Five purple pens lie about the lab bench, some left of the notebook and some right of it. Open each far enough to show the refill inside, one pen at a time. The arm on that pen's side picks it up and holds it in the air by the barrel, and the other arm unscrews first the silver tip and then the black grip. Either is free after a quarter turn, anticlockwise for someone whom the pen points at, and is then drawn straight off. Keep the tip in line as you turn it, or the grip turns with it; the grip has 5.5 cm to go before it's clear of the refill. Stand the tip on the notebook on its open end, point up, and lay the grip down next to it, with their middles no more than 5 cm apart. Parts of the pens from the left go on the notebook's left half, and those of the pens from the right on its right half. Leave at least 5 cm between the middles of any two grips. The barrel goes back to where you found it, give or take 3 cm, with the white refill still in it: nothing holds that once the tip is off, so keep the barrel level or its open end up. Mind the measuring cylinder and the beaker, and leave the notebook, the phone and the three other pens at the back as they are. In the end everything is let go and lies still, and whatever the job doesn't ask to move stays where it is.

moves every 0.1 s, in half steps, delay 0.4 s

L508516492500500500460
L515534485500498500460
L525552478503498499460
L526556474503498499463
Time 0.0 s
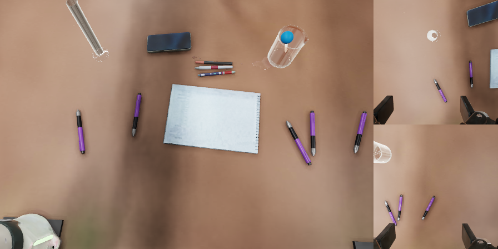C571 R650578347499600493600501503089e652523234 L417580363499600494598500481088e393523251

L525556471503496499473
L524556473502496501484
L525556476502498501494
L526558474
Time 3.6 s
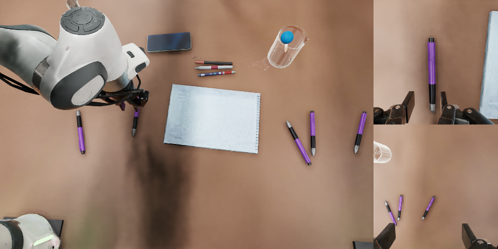C571 R650578347499600493600501503089e652523234 L458670323500600499600500492038e403526254

L503506499
hold
hold
hold
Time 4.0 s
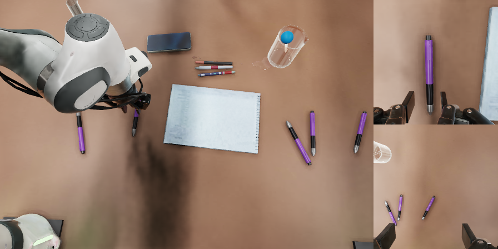C571 R650578347499600493600501503089e652523234 L459673322500600499600500492038e404526256

R482506497500502500460 L501512513502498501492
R461514494502506501460 L500524526502498501492
R440522492501510503460 L500538537500500500493
R437522489503512503460 L502540538
R437522489503512503468 L501538529
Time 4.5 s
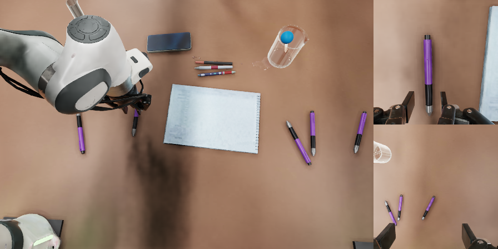C571 R650578347499600493600501502087e652523234 L459673322500600499600500492038e405527257

R436522488504512502478 L501536518
R434524487501512503488 L501532509
R435524490501512503500 L502526505
R437524491501512503500 L501518503
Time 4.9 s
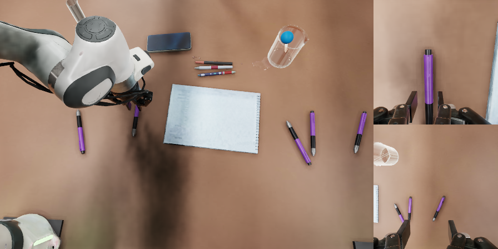C571 R639582346496600494600503495049e651522232 L459680328500600500600500493030e407531265

R436522488503512503500 L500514500
R436522488503512503500 L499506502502500501470
R437522489503512503500 L499502502502500501470
R435524490501512503500 L500500500500500500472
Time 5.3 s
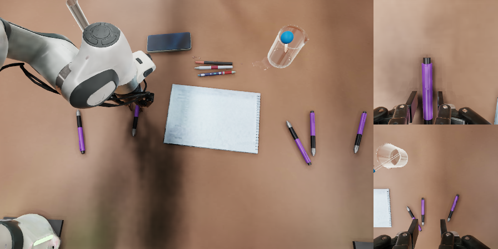C571 R625587344494600495599505487032e649522229 L459686330500600499600500493030e409534270

R435524490501514503500 L500502500500500500483
R437522491501514503500 L500502500500500500487
R436524493501512503500 L500502500500500500487
R434524492500512504500 L500484500500500500487
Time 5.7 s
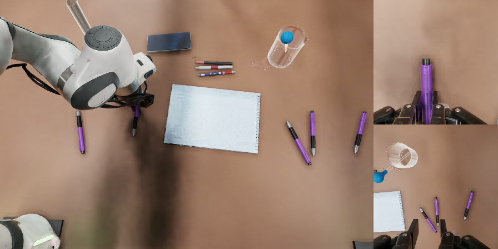C571 R611592342492600497597507478032e647521228 L459688330500600500600500493015e409535271

R434524492500512504500 L500468500
R437524491501512503500 L501460498496492494490
R437524491501512503500 L500466496495486487490
R434524492501512503500 L499478497491480479490
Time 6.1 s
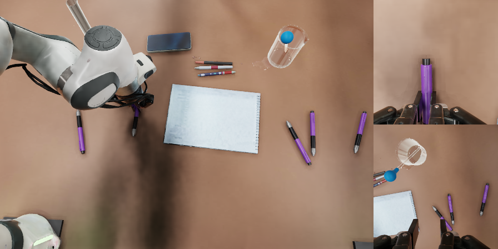C571 R598597340490599498595509469032e646522228 L459688330500600500600500493014e409534270

R436524493500512504500 L501478498490476476490
R434522492500512504500 L506474496489474476490
R437524491500512504500 L506472496487474475490
R435524490501512503500 L508472492484476476490
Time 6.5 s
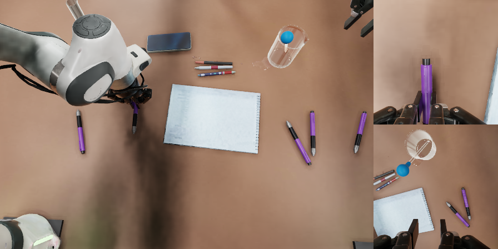C571 R584602338487599499591512461032e644522229 L459681330506600498600494501014e406532267

R436524493501512503500 L509472495484476476490
R436522493501512503500 L514474497483476478490
R436522493501512503500 L519476497483476478490
R436522493501512503500 L519476497481476477490
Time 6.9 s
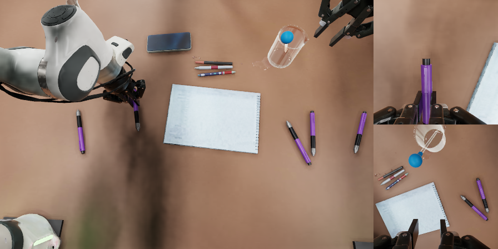C571 R571606336484599501587514453032e642523232 L459677330524597493595478522014e401530265

R435524494500512504500 L521478496481478477490
R435524494500512504500 L521480496480478476490
R435522494501512503500 L523482497479478478490
R434522492501512503500 L525484497477480477490
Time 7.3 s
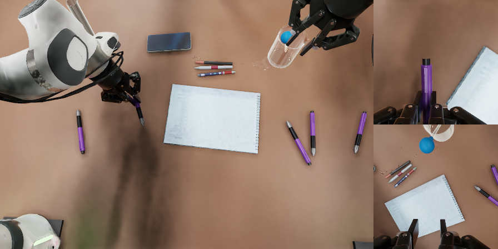C571 R557611333482598502582516445032e639524236 L462672329540591487585468542014e398529264

R436522493500512504500 L527486498476480479490
R437524495498512504500 L527486498474480478490
R435522494498512504500 L527488498474480480490
R433520494501512503500 L527488498474482480490
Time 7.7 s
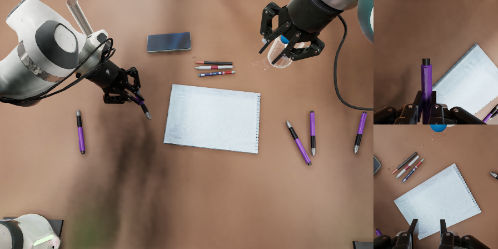C571 R544616331479598504576519438032e636527241 L466668328557581482571464561014e395530266

R436522493501512503500 L527490498474482480490
R434522492500512504500 L527490498472484479490
R434522496498512504500 L527490498471484481490
R436522497500512504500 L528488501471486481490
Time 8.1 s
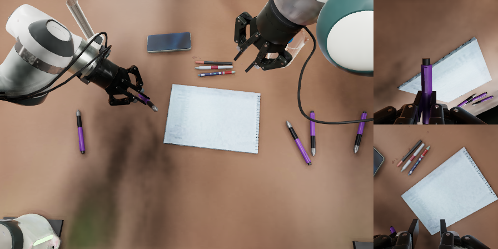C571 R530621330477597505570520431032e632530246 L471666327570567477555468577014e392532271

R433522494500512504500 L527490498471488481490
R434522492500512504500 L524490499468488482490
R436522493499512502500 L523490501468488482490
R461512499499506502500 L515492500483494489490
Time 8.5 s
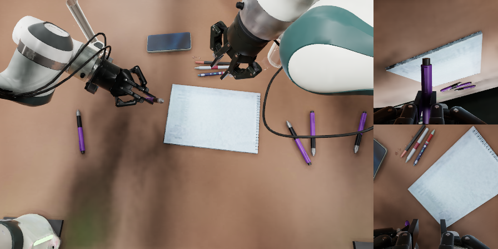C571 R517626328474596506563522425032e626534251 L476665327581552474541480589014e389536278

R467510501499506502500 L515494500490498492490
R469510502499508502500 L515490500492498494490
R455514494501508503500 L517492501490498494490
R473510497 L511496500494498498490
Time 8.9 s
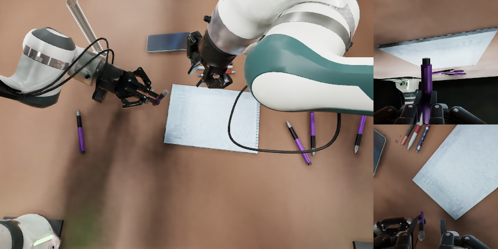C571 R504630325472596508556523420032e619540255 L480664326589536472532495595014e387542284

R484504502 L506494502
R485502500 L504494502
R477506497500502500500 L502496501
R483506499
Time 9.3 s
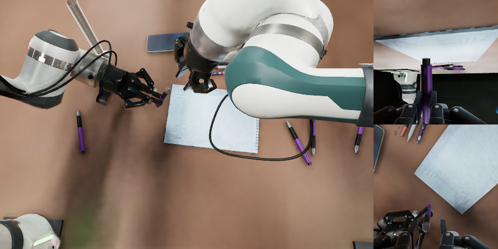C571 R497633324471595509552523418032e615543256 L483663326590531471530500595014e386544286

R487504501
R487504499500502500500
R486506498
R487504501
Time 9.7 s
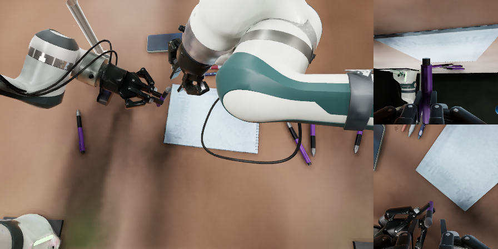C571 R493634324471595509551524417032e613545257 L483663326591531471530500595014e386544286

R490502502
hold
hold
hold
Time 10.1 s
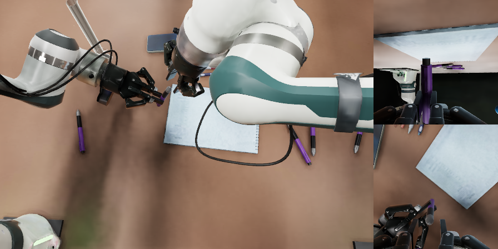C571 R491635324471595509550524417032e611547257 L483662326591531471530500595014e386544286

R496514500500500500494
R491530501500502500494
R486538503
R487532505
R492518503
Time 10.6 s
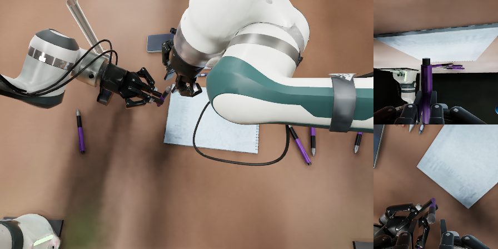C571 R490635324471595509550524417032e610548258 L483662326591531471530500595014e386544286

R495512502
R495506502499500502475
R497502503499500502475
R499500502499500502477
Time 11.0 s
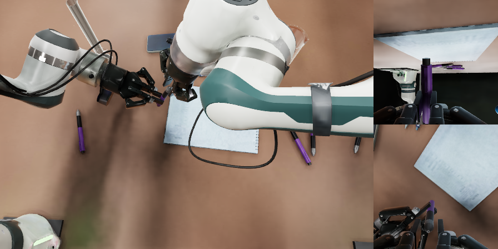C571 R488642324471595509550523416026e608551259 L483662326591531471530500595014e386544286

R498500499500498500486
R499500497500498500486
R498502499500500500486
R500502500512458497490
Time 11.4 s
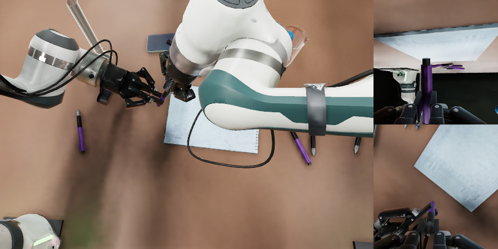C571 R488643325471595509549523416014e607552260 L483662326591531471530500595014e386544286

R500500500527416492490
R502500501530404491490
R500502500530404491490
R500502500528404490490
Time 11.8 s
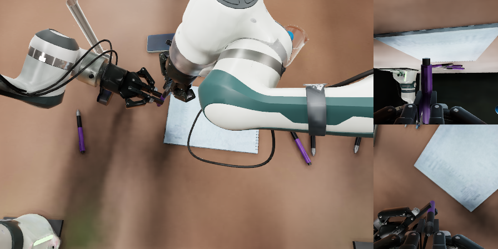C571 R487643324471595510555525420014e608552260 L483662326591531471530500595014e386544286

R500502500528404490490
R502502501528404490490
R503502499530404491490
R503502499530404491490
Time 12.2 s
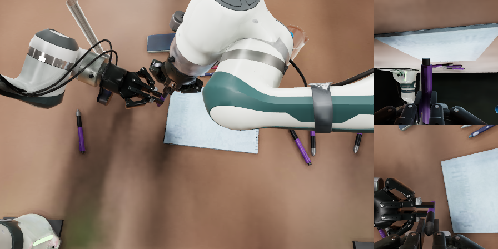C571 R487643324470595510593531482014e610553263 L483662326591531471530500595014e386544286

R503502499531404489490
R505492498516446494490
R507482499503488497490
R512466497
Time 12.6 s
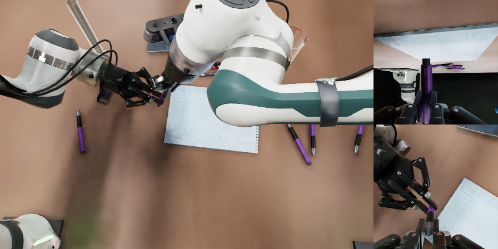C571 R487643324470595510581520555014e612555266 L483662326591531471530500595014e386544286

R516456492
R513472495
R507494499
R501508498
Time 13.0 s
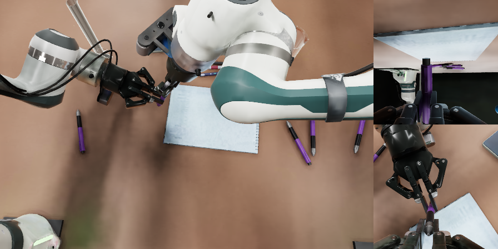C571 R488641324470595510560511579014e614555268 L483662326591531471530500595014e386544286

hold
hold
hold
hold
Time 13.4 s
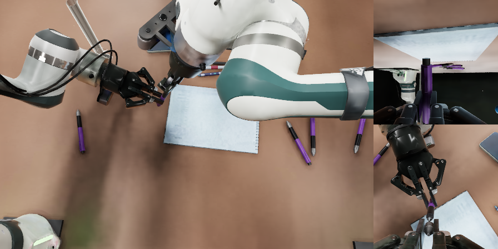C571 R490636324470595509560511579014e616552266 L483662326591531471530500595014e386544286

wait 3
R517502511496506498490
R535504521494512498490
R554504531491520496490
R559504531490526494490
R559508531489528491490
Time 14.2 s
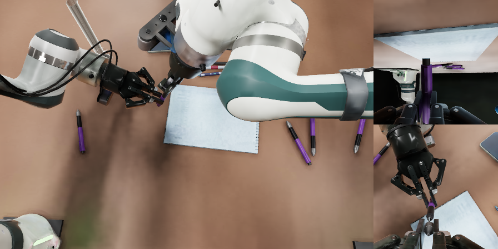C571 R490636324471595510560511579014e616551266 L483662326591531471530500595014e386544286

R556512532488530493490
R550526530490530494490
R549536529490528494490
R534550517490528492490
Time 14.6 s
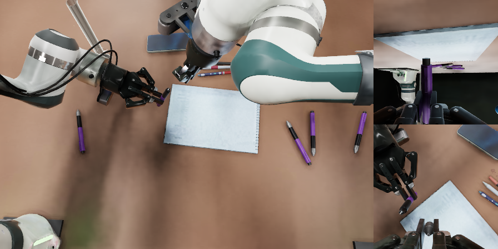C571 R501638331476597508573513568014e620550267 L483662326591531471530500595014e386544286

R524558515492528492490
R511566509492528492490
R507568509494530493490
R503570508495530491490
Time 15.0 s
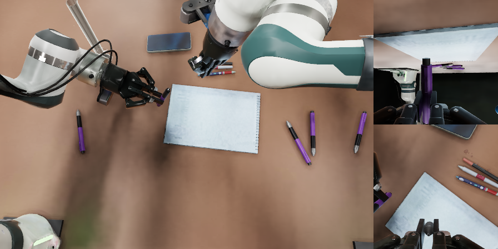C571 R512644337483598505586513549014e621550268 L483662326591531471530500595014e386544286

R500570504495530491490
R497570503495530491490
R500568506495528491490
R500562504496526490490
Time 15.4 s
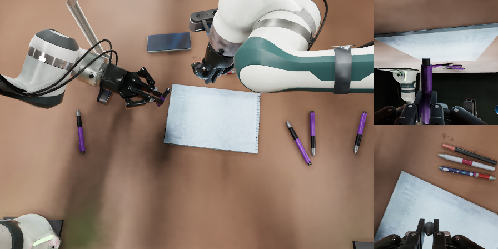C571 R516657339489599503596510528014e618555271 L483662326591531471530500595014e386544286

R498552504497522492490
R498540504498516495490
R499522502499508497490
R499520502
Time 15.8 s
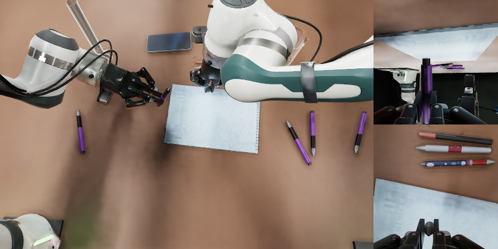C571 R517672339496600501600504506014e612563273 L483662326591531471530500595014e386544286

R498520499
R497526501500502500490
R497522503
R497516503
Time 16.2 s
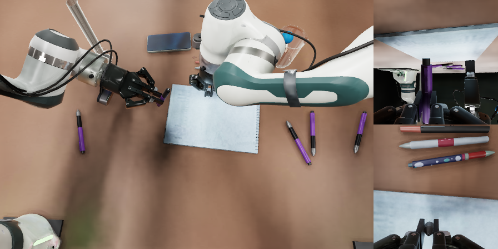C571 R517679340499600500600501497014e609569274 L483662326591531471530500595014e386544286

R497514501
R497516501500502500490
R497516501
R497510501
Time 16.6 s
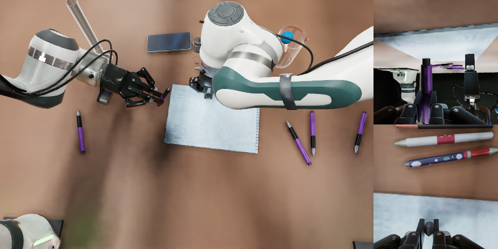C571 R518683340500600500600500496014e608570274 L483662326591531471530500595014e386544286

R497506503
R497506501500500500514
R497506501500500500514
R497506501500500500514
